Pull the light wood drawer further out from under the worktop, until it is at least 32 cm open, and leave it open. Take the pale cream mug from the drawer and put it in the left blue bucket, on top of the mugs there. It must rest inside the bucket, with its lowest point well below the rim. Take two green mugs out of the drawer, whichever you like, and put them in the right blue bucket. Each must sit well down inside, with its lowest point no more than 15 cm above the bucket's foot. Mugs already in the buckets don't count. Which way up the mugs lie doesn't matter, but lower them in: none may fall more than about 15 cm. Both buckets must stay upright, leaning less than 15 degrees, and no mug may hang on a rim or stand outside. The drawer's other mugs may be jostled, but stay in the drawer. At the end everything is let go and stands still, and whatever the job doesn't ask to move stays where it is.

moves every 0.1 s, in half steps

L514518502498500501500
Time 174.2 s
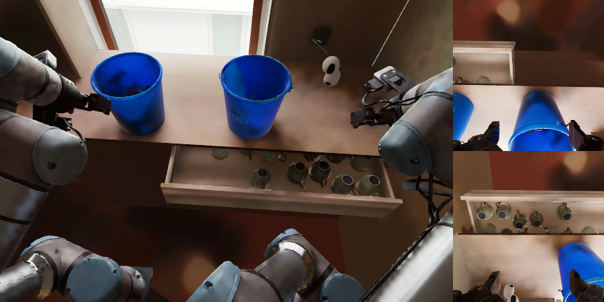C554 R594628368502587548400500504087 L415629376504588548400502504088

L530538504496500500500
L561576509489500501500
L587608513485500500500
L609636516481500502500
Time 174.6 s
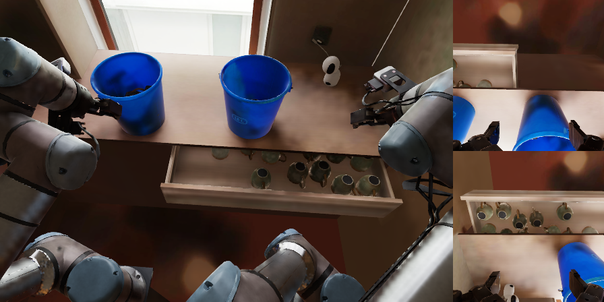C554 R594628368502587548400500504087 L420635376504589545400502504088

L623656518478500504500
L632666519478500504500
L636672519475500503500
L638676518475500503500
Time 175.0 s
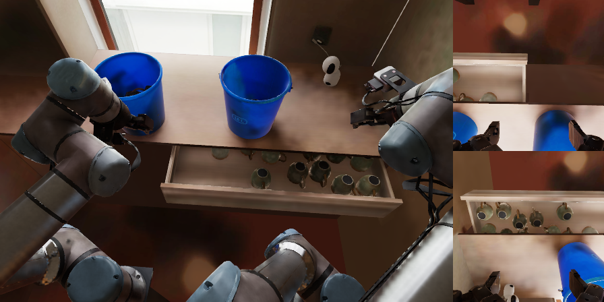C554 R594628368502587548400500504087 L437656379503593536400502504088

L640676517475500503500
L640678517475500503500
L640678517477500502500
L640678517477500502500
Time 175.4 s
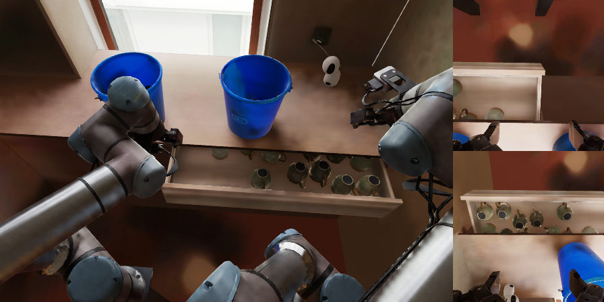C554 R594628368502587548400500504087 L453677382502597526400501504088

L640678517477500502500
L637678516475500503500
L633678516475500503500
L626680515475500503500
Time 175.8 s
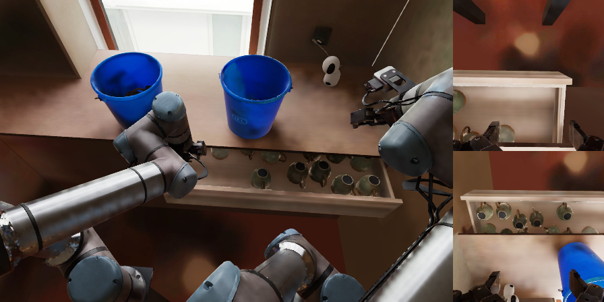C554 R594628368502587548400500504087 L470698384501599516400501504088

L619680514477500502500
L610680513477500502500
L600682511478500501500
L583674508480500500500
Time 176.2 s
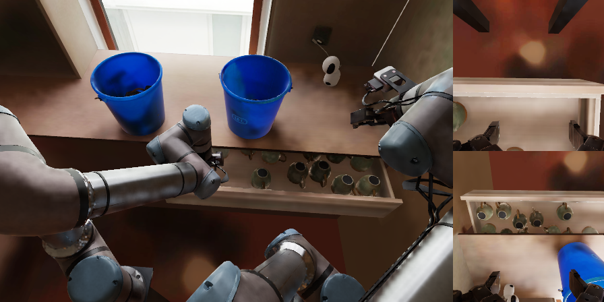C554 R594628368502588548400500504087 L482716385501600507400500504088

L566668505483500501500
L546642503487500501500
L527620501492500502500
L515600500
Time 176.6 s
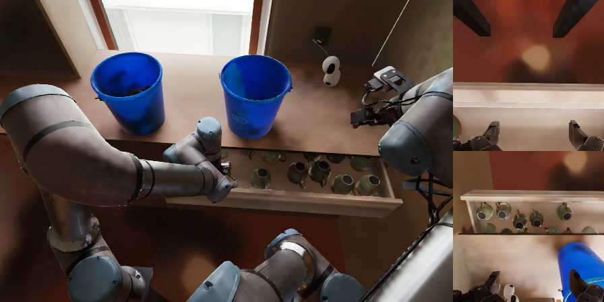C554 R594628368502588548400500504087 L490737386500600501400500504088

L509586500
L504562498
L501542497
L499524498
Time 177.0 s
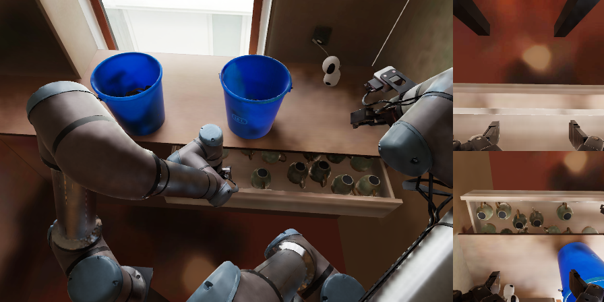C554 R594628368502588548400500504087 L490745386500600500400500504088

L499514498
L499508498
L499504498
hold
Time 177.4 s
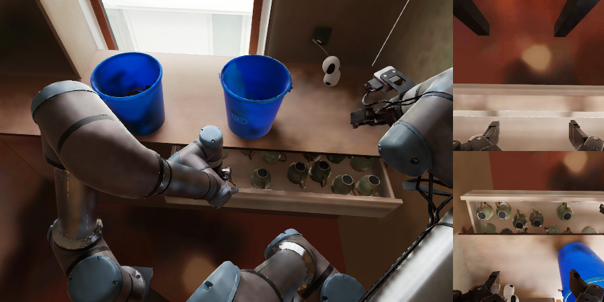C554 R594628368502588548400500504087 L490746386500600500400500504088

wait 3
R493520503 L499498489
R484538508497500499500 L500498476
R470576516494500501500 L498498463
R455606523491500500500 L500496456
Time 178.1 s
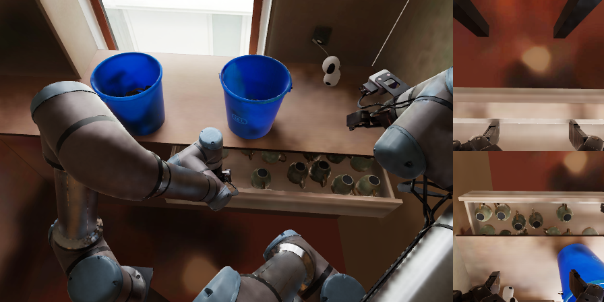C554 R592632368502588547400500504087 L490746383499600500400499504088

R446632527489500501500 L499496445
R439650530487500500500 L499496435
R435658532487500500500 L497498413
R434664533487500500500 L495498394
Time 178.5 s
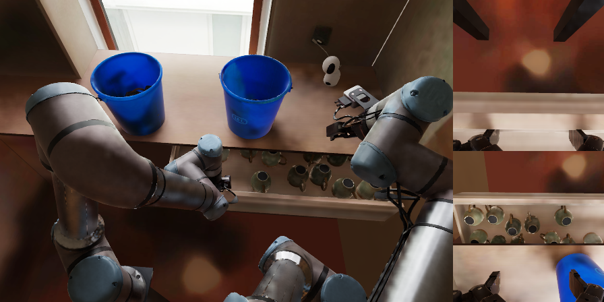C554 R586649372502590543400500504087 L490746376499600500400500504088

R432666534487500500500 L496498381
R432666534487502500500 L495498370
R432666534485502500500 L495498366
R431666532485502500500 L495498364
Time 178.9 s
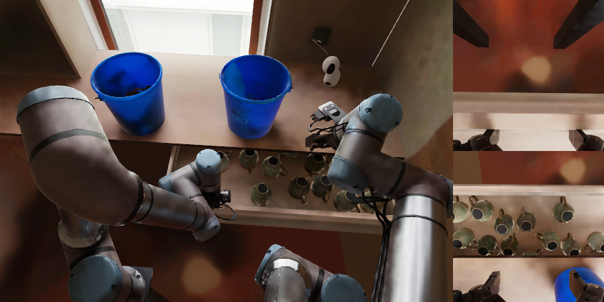C554 R579666376502592538400500504087 L489746363499600500400499504088

R438648528487500501500 L493498371
R445632525489500501500 L494498377
R461594516494500501500 L496500409
R474562510 L497500440
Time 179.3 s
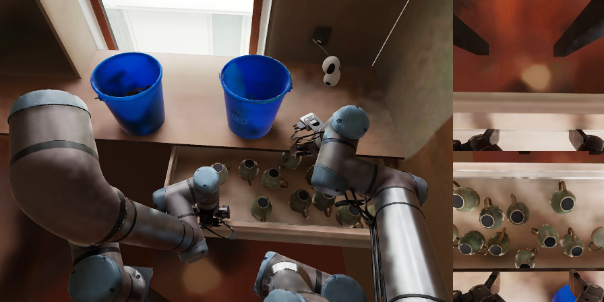C554 R571685379502594533400500505087 L489746346499600500400499504088

R485534505 L498500468
R492518502 L500498485
R496508502 L501498493
R498504501
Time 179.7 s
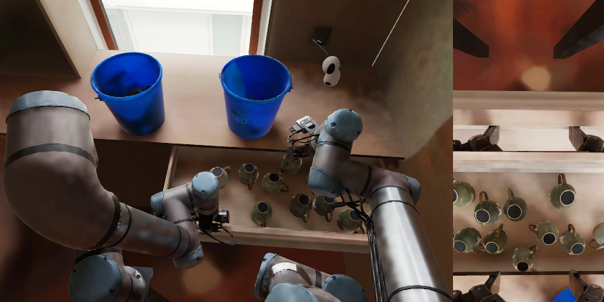C554 R570688380502594533400500505087 L488746343500600500400500504088

hold
hold
L502500504
hold
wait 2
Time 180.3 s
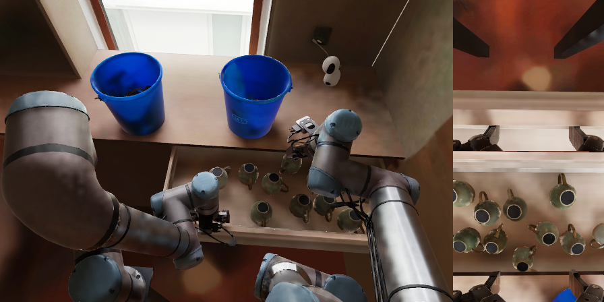C554 R570688380502594533400500505087 L489746343500600500400500504088

hold
hold
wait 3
R506522495494506501500 L499480503500502500500
R513546490490512502500 L498458505500504500500
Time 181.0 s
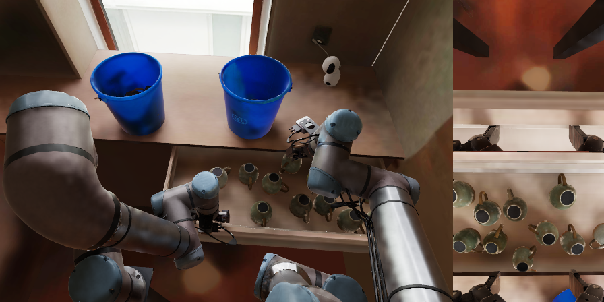C554 R570688380502595532400500505087 L488746343500600500400500504088

R527592481482524504500 L502432528500506500500
R536630473475534507500 L506412550499510498500
R544658467468542508500 L511426590499512498500
R548674460467546509500 L517446622501512497500
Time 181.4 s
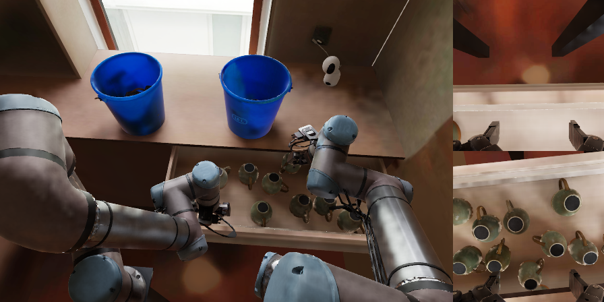C554 R574702377503597523402499517087 L489737349500600499400500508088

R549684458465548510500 L519466647502514499500
R551688457463550510500 L521484664502514499500
R545672459467546509500 L520494673500514500500
R541656464468542508500 L520498678500514500500
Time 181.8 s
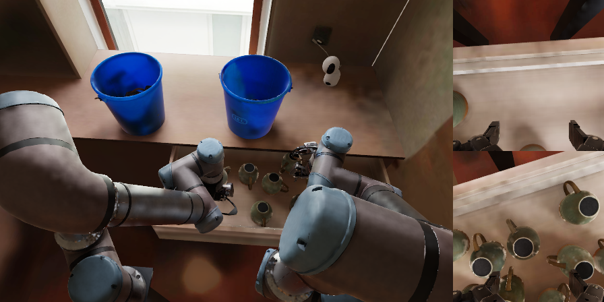C554 R580723373502600508407499537087 L492734367500600500401500513088

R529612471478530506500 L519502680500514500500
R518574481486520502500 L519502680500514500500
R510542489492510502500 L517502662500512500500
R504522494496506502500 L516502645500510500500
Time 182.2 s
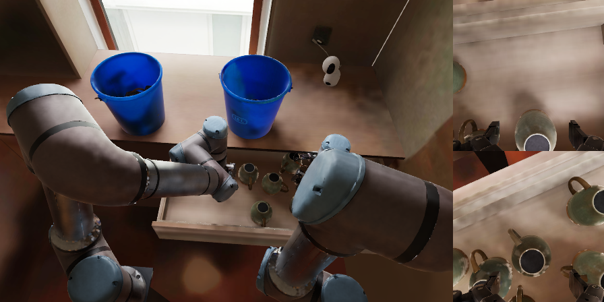C554 R583734370500600501411500546087 L494735388500600500402500519088

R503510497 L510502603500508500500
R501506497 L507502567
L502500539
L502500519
